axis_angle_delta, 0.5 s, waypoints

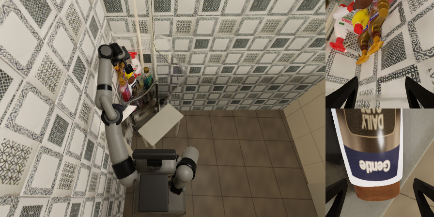R 27 -166 -445, 13 2 -99, 42 -90 4, 86. L 552 228 490, 40 30 -86, -63 78 -2, 59. Camera -158 -35 1229, 47 0 -88, 0 -100 0

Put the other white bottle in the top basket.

right position: -1.7 -0.3 -0.6; rotation: -0.11 0.83 0.55 6.0; gripper: 9.0
left position: 0.0 0.0 0.0; rotation: -0.38 -0.27 -0.88 0.1; gripper: 6.0
